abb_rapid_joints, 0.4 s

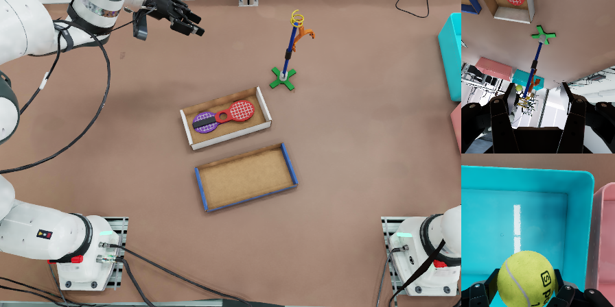R joints 4 28 -36 -104 19 126 51, 565 -820 162, -1 -1 -100, -100 2 1, 68. L joints -11 16 -9 -107 -58 125 -94, 588 150 304, 0 -76 -65, 94 22 -26, 62. Camera -65 22 1036, 33 4 -94, 1 -100 -4
T_ROB_R: MoveAbsJ [4.4,27.7,-36.2,-103.9,19.2,125.9,51.1], vmax, fine, tool0;
T_ROB_R: g_MoveTo 68.1;
T_ROB_L: MoveAbsJ [-11.0,16.3,-8.7,-106.7,-58.5,125.3,-94.4], vmax, fine, tool0;
T_ROB_L: g_MoveTo 61.9;

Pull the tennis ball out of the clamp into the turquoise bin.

T_ROB_R: MoveAbsJ [-2.7,38.4,-31.2,-96.8,25.1,128.5,45.8], vmax, fine, tool0;
T_ROB_R: g_MoveTo 28.3;
T_ROB_L: MoveAbsJ [-10.5,15.0,-8.9,-107.8,-59.0,124.8,-94.2], vmax, fine, tool0;
T_ROB_L: g_MoveTo 62.1;
